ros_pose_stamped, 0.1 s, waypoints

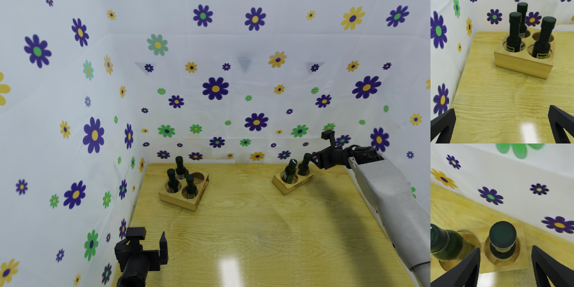R 775 -365 172, 69 32 -65, 42 -91 0, 50. L 441 259 172, 92 4 -40, 3 -100 -2, 89. Base. Camera 156 62 808, 74 -1 -67, -1 -100 0
right_pose: {position: {x: 0.7751, y: -0.3646, z: 0.1722}, orientation: {x: -0.887, y: -0.195, z: -0.409, w: 0.090}}
right_gripper: {position: 0.0496}
left_pose: {position: {x: 0.4412, y: 0.2594, z: 0.1719}, orientation: {x: -0.836, y: -0.008, z: -0.549, w: 0.019}}
left_gripper: {position: 0.0892}
base: {forward: 0.0000, left: 0.0000, turn_left: 0.000}

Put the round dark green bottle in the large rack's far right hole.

right_pose: {position: {x: 0.7871, y: -0.3578, z: 0.1605}, orientation: {x: -0.885, y: -0.201, z: -0.409, w: 0.097}}
right_gripper: {position: 0.0500}
left_pose: {position: {x: 0.4409, y: 0.2595, z: 0.1715}, orientation: {x: -0.836, y: -0.008, z: -0.548, w: 0.019}}
